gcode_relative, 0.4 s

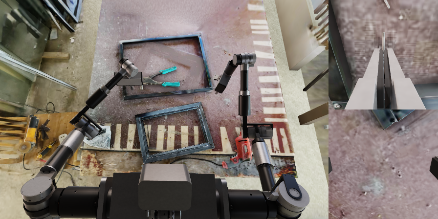R 596 -323 98, 0 0 -100, 90 -44 0, 82. L 607 203 28, -1 0 -100, 5 -100 0, 0. Camera 75 8 1193, 32 -1 -95, 2 -100 1

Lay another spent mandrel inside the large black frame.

T1 G91 G1 X0.0 Y0.0 Z0.0 A0.0 B0.0 C0.0 S82.0
T2 G91 G1 X1.6 Y0.6 Z-9.1 A0.1 B0.1 C0.2 S15.0
